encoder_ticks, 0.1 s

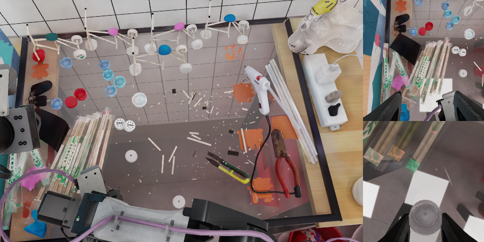R joints 71 130 94 -44 14 50, 190 197 22, 29 9 -95, 33 -94 1, 29. L joints 14 76 89 -73 8 10, 296 282 306, 51 -1 -86, 2 -100 3, 49. Camera 56 28 853, 38 -3 -93, -8 -100 0
2853,3523,3118,1548,2209,2619,29,2207,2908,3057,1215,2136,2167,49

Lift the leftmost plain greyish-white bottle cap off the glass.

2814,3469,3110,1562,2155,2656,22,2219,2932,3021,1333,2215,2138,48
